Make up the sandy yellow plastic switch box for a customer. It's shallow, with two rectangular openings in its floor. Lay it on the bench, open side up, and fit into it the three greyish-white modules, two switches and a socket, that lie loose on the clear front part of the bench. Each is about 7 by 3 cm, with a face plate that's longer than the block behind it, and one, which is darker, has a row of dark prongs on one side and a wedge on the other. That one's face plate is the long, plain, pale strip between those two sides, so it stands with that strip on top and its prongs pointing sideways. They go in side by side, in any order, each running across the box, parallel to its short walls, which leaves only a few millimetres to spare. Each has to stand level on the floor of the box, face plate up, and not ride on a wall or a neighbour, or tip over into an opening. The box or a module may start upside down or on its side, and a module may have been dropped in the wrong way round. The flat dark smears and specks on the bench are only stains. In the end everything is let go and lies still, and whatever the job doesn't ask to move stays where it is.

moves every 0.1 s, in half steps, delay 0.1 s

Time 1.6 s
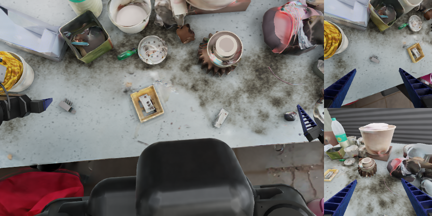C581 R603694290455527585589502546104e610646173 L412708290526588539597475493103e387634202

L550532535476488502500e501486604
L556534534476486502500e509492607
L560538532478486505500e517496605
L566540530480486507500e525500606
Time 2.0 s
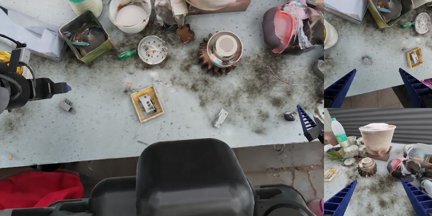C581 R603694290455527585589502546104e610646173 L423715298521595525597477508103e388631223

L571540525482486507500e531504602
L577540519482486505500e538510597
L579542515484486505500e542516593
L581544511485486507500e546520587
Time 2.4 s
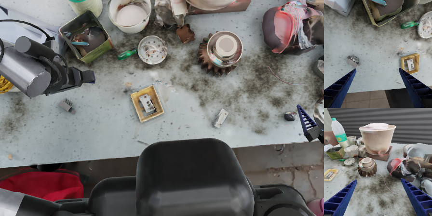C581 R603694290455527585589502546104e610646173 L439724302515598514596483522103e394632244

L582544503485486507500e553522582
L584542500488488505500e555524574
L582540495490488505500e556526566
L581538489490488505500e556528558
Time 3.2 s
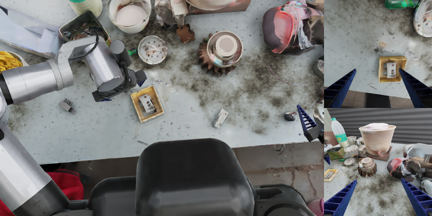C581 R603694290455527585589502546104e610646173 L472740300506600500590495543103e416642271

L558524478494492502500e544524527
L549520479496492502500e539520521
L541518483496494502500e535518516
L533514486498496502500e529514512
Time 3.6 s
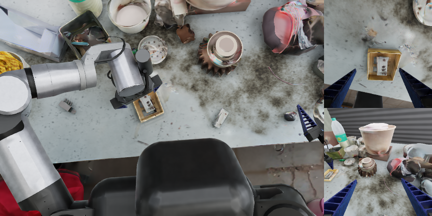C581 R603694290455527585589502546104e610646173 L483745296504600497587498549103e425647276

L523510489e519512509
L515506493e512508505
L506502496e506504502
hold
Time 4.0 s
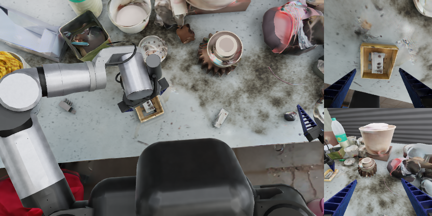C581 R603694290455527585589502546104e610646173 L488747294503600496587499550103e429649278

hold
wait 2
L500504500498502502460
L500510500498506502460
L500510500498506500460
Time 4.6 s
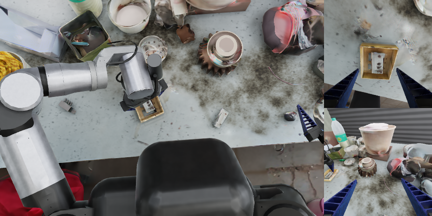C581 R603694290455527585589502546104e610646173 L488747294503600495588500548072e429649278

L498510500500506502474
L498510500500506502486
L498508500
L498504502
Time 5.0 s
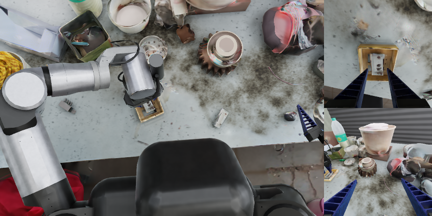C581 R603694290455527585589502546104e610646173 L488749294502600495589501545046e430650279

L498506500
L498508500
L500508500
L500508500
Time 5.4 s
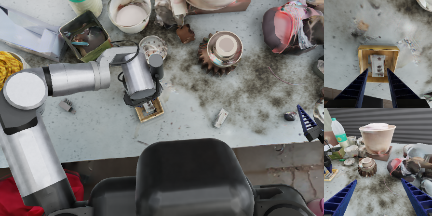C581 R603694290455527585589502546104e610646173 L488750294502600495589501545046e431651279

L500508500
L498508500
L500508500e498516500
L500508500e498516500
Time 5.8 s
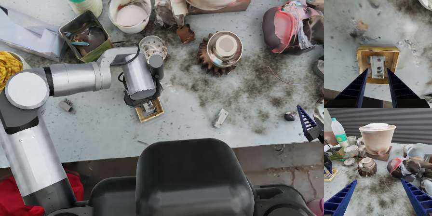C581 R603694290455527585589502546104e610646173 L488751294501600495589501545046e431652279

L502506498
L500504502
hold
hold
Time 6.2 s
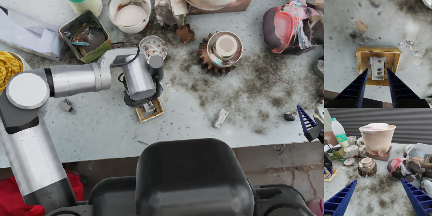C581 R603694290455527585589502546104e610646173 L488752294501600495589501545046e430654279

hold
hold
L500500500500502500460
L500500500500502500460
L500500500500500500468
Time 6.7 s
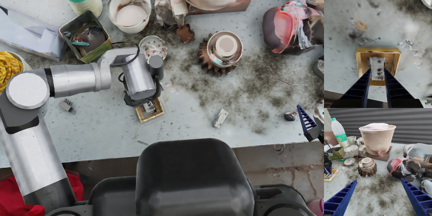C581 R603694290455527585589502546104e610646173 L488752294502600495590501544032e430654279

L500500500500500500470
L500500500500500500470
L500500500500500500470
L500488500
L500476500
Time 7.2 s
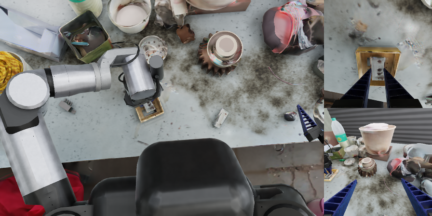C581 R603694290455527585589502546104e610646173 L488752294502600495590501544031e430654279

L500468500
L500468500
L500472502
L500472502
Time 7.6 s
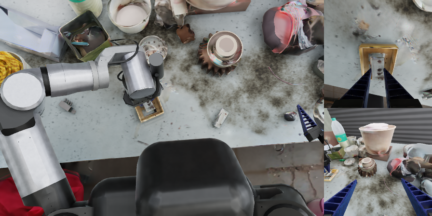C581 R603694290455527585589502546104e610646173 L488746294502600495590501544031e429650278

L500470500
L500468500
L500468502
L500472502
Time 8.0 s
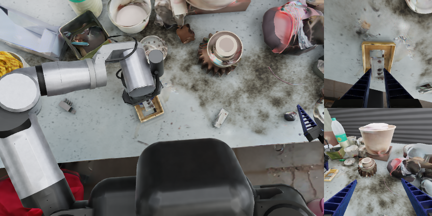C581 R603694290455527585589502546104e610646173 L488740294501600495590501544031e429647278

L500472502
L500470500
L500468500
L500468500
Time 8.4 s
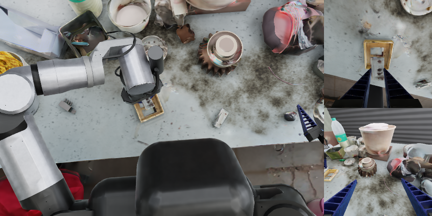C581 R603694290455527585589502546104e610646173 L488735294501600495590501544031e428644277

L500470502
L500482502
L500494500
hold
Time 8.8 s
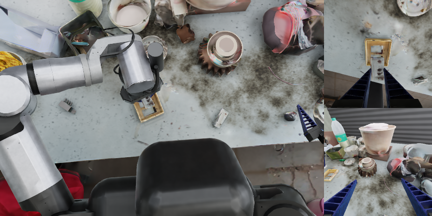C581 R603694290455527585589502546104e610646173 L488731294502600495590501544031e428642277

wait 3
Le500500500
L500500500500494502490e502500500
L500502500500488502490e502500500
L502506500500484502490e502502500
L500508500502480502490e502502502
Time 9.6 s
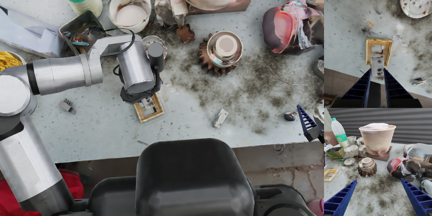C581 R603694290455527585589502546104e610646173 L488731294501600495587502550031e428642277

L500510500502476504490e504504502
L500510498502470504490e504504502
L500512498502468504490e506504502
L502514498502466504490e506504502
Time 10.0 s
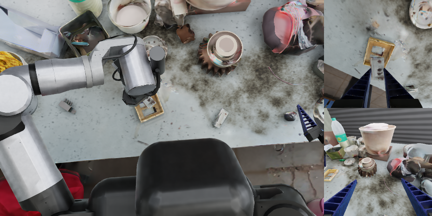C581 R603694290455527585589502546104e610646173 L488733294499600496574503567031e428643277

L502514498502462504490e506506502
L502514496502460504490e506506502
L500514496502460504490e506504502
L502516496502460504490e506504502
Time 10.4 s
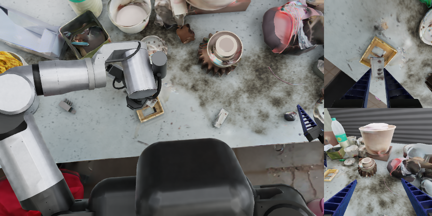C581 R603694290455527585589502546104e610646173 L488736294497600497548504588031e429644277

L502516498502458504490e506506502
L502514496502458504490e506506502
L500514496502458504490e504504502
L502514496504458502490e504504502
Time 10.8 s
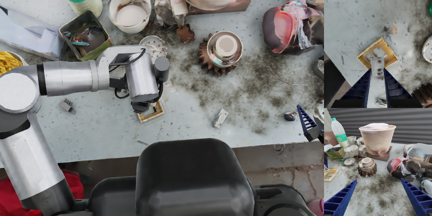C581 R603694290455527585589502546104e610646173 L488738294495600498521503598031e430644278

L502514496504460502490e504504502
L502514494502464502490e504504502
L502512496502466502490e504504502
L500512496502466502490e504504502
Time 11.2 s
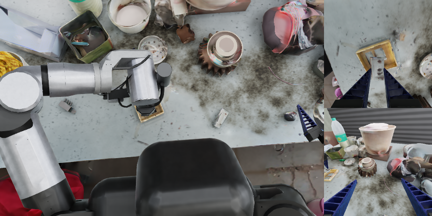C581 R603694290455527585589502546104e610646173 L488740293494600499488501599031e431645278

L500510496502470500490e502504502
L502510496502474500490e502504500
L502508496502478500490e504504502
L502508496502484500490e504502502
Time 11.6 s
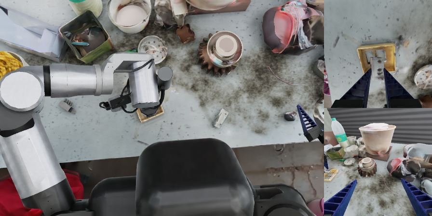C581 R603694290455527585589502546104e610646173 L488742293494600499467499594031e432646278

L500506496500488500490e502502500
L500504498500494500490e502502500
Le502502500
hold
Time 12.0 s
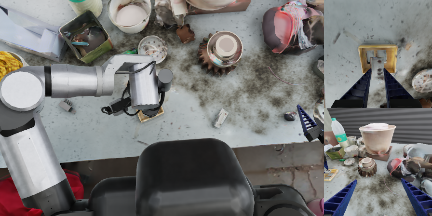C581 R603694290455527585589502546104e610646173 L488742292494600499462499592031e432646279

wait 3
L500508498500500502490
L498514500500500504490
L496514500498500504490
L496514502
